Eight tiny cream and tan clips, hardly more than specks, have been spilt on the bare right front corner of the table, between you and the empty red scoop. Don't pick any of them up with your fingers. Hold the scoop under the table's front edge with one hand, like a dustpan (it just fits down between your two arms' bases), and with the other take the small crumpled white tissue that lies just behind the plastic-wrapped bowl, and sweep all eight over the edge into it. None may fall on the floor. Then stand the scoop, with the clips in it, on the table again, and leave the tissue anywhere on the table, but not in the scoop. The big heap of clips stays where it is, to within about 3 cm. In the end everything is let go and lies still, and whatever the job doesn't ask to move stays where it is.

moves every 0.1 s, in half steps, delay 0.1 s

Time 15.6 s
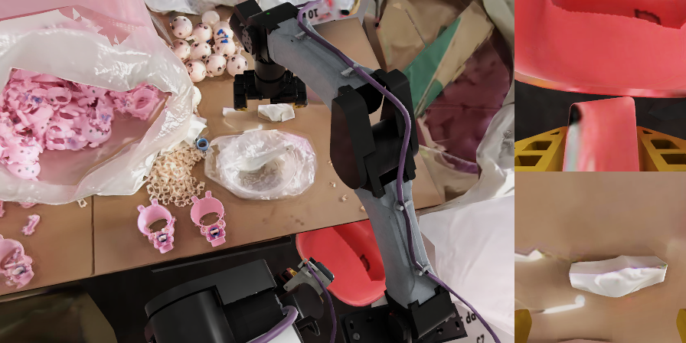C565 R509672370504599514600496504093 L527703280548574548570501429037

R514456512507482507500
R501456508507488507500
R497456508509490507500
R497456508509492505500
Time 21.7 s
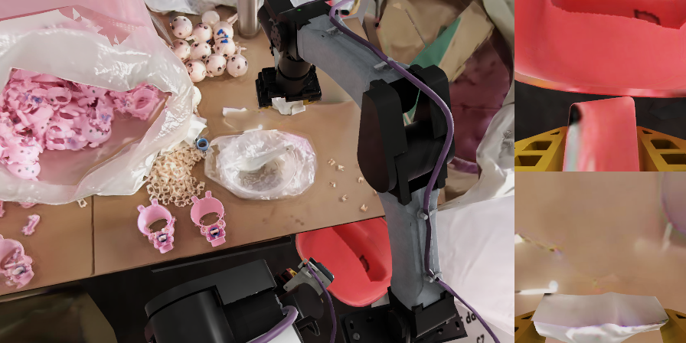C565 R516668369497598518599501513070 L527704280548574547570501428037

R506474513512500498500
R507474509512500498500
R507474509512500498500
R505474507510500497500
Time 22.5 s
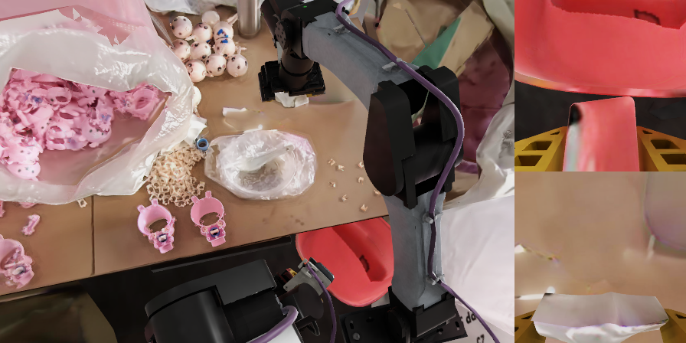C565 R517664371498597524599499514070 L527704280548574547570501428037

hold
R498504498
R498504498
R498504498
R500504498
R500504498
R500504498
R500504498
R500504498
R500504498
R521506495496506499500
R544506490492510499500
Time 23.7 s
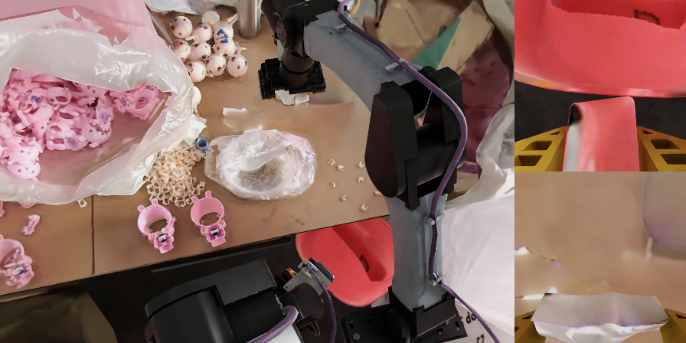C565 R517663371498597525599499513070 L527704280548574547570501428037

R581504485488520500500
R612496481486530502500
R627502471484532502500
R627514461479530503500
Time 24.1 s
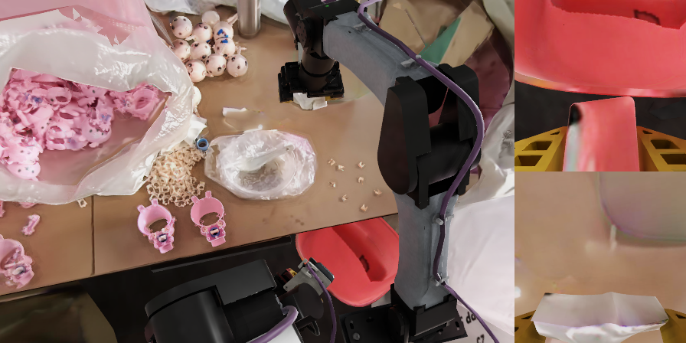C565 R530666370502598520600497504070 L527704280548574547570501428037

R604544450479520503500
R584566445481510505500
R556574445485502506500
R536566461495498507500
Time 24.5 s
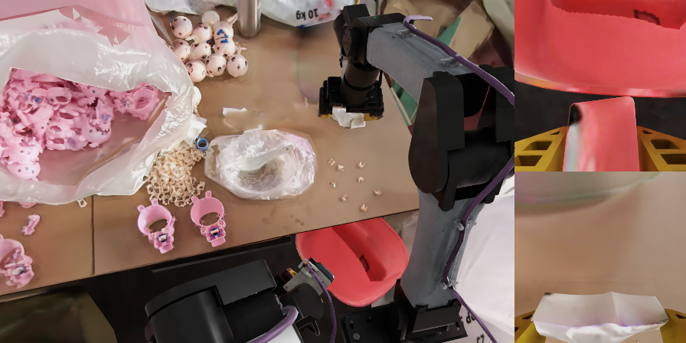C565 R549674362506600508599495491070 L527704280548574547570501428037

R514544484503498508500
R500526498507498507500
R496508483507500507500
R498508457505502505500
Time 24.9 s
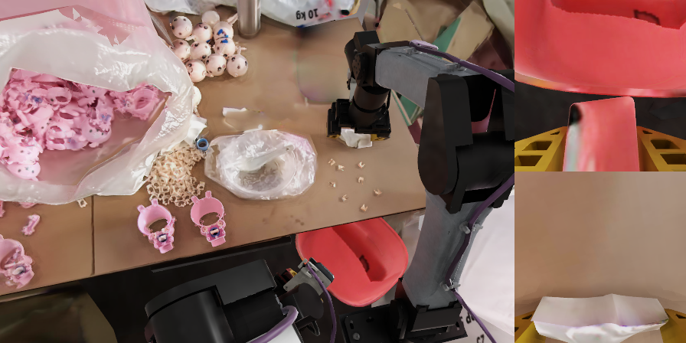C565 R553682356504600506600496492070 L527704280548574547570501428037

R498506427501504504500
R499506407495506503500
R500508401494508503500
R498508399493508505500
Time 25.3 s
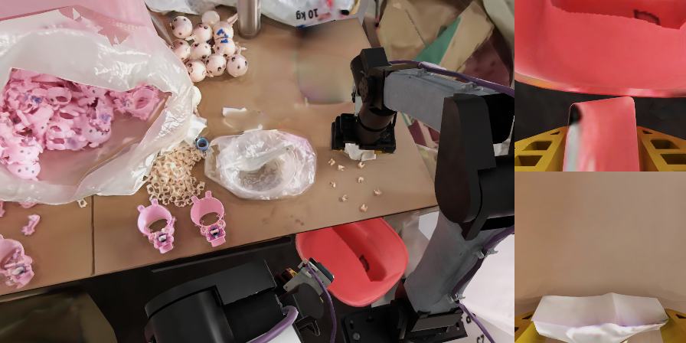C565 R555682347504599511600497491070 L527704280548574547570501428037

R494508398493508505500
R492508398493508505500
R490508398494510503500
R490508396494510503500
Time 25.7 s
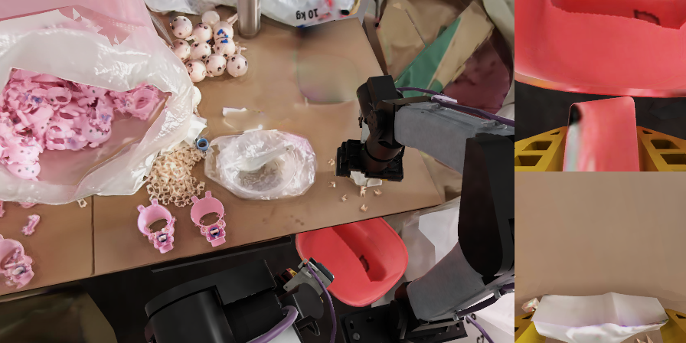C565 R556682332504599512599498488070 L527704280548574547570501428037

R491508394492510503500
R493508394492510503500
R494508398490512503500
R494508398490512503500
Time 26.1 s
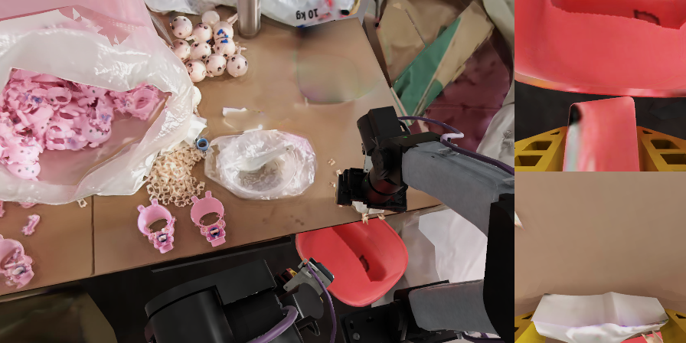C565 R555682317503599513599499486070 L527704280548574547570501428037

R496486427488510500500
R499462449486508500500
R502462512484508500500
R501464565486506500500
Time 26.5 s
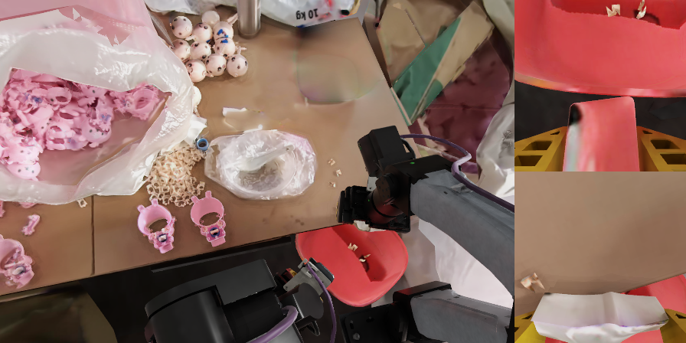C565 R554679309502599514599500484070 L527704280548574547570501428037

R496478613488498500500
R496492629488488500500
R485500635490460501500
R477504636490438501500
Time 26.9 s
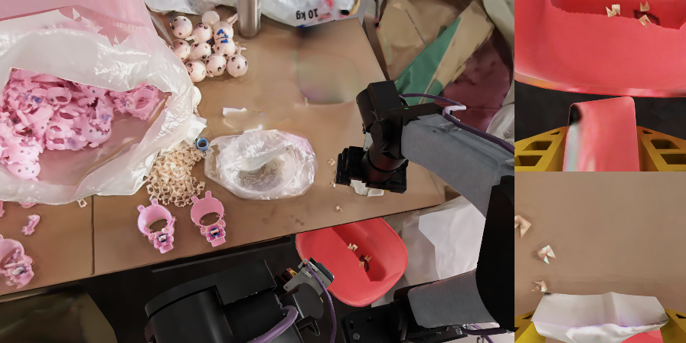C565 R553675329503599512599499486070 L527704280548574547570501428037

R469508623490416501500
R465512606488404500500
R469514574486410500500
R474516553484420500500
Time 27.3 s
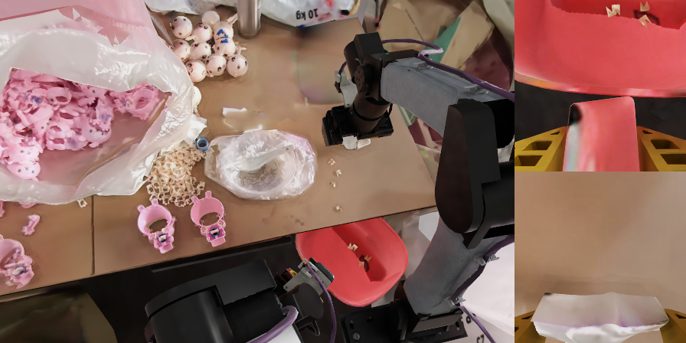C565 R549674353500599516597496523070 L527704280548574547570501428037

R483518518482444501500
R489518494482466501500
R493520477482482501500
R495518479483492504500
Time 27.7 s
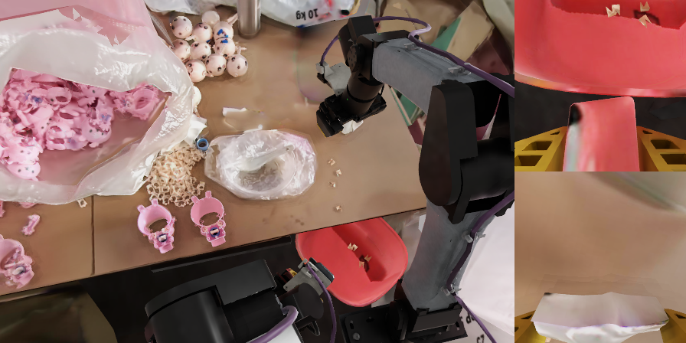C565 R547674360498599515588495548070 L527704280548574547570501428037

R494518483483496504500
R494518483485498504500
R496516485487498504500
R497510490492500503500
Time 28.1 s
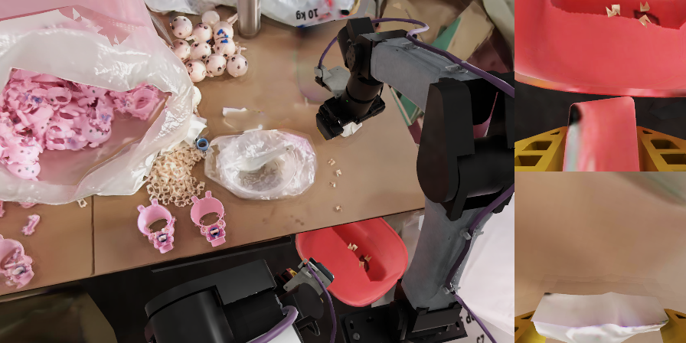C565 R546676359497599510586497551070 L527704280548574547570501428037

R499504496
hold
hold
hold
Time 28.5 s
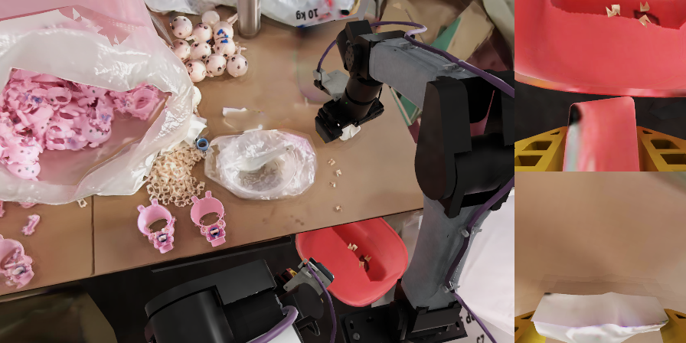C565 R546677357496600507586500551070 L527704280548574547570501428037

hold
R502508498500492498500
R501514494500482498500
R502522488502474498500
R500530484502468498500
R500536486502474498500
